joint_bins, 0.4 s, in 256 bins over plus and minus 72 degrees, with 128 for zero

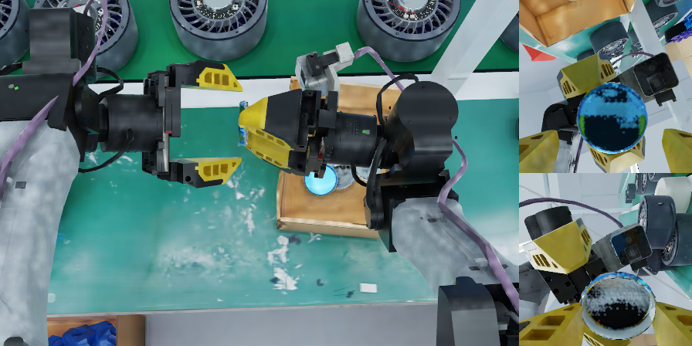R joints 2 86 31 56 -80 90, 288 3 219, 14 99 0, 0 0 -100, 45. L joints 1 85 68 -59 66 -80, 287 24 235, 12 -91 -39, 92 -5 39, 70. Camera 52 0 816, 30 -1 -96, -3 -100 0

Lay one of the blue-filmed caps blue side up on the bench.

128 128 128 129 128 129 86 128 129 129 128 127 129 188
